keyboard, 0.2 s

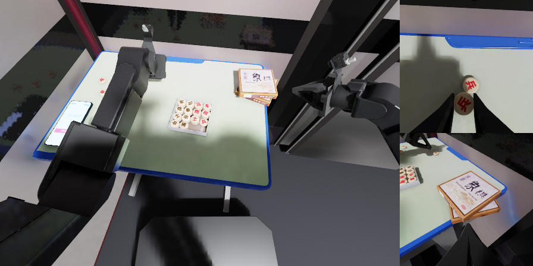R 273 373 358, -67 43 60, 67 0 75, 0. L -146 408 489, 7 74 67, 100 0 -10, 24. Base. Camera 449, 0 86 51, 100 0 0

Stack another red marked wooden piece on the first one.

L> d1 r4 w3 i1 x6
